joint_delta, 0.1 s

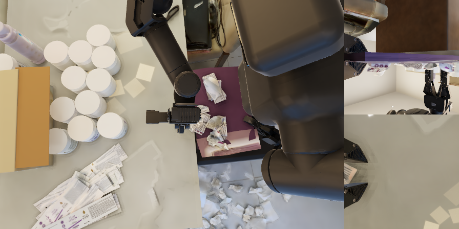R joints -71 -13 116 -118 -151 -30 -73, 207 53 19, 1 0 -100, -8 -100 0, 37. L joints 53 12 -25 -59 72 -14 -83, -88 60 -11, 78 -62 0, 0 0 100, 10. Camera 249 165 880, -1 -17 -99, -100 7 0

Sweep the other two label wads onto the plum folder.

R516513514471516461489499 L500500500500500500500490
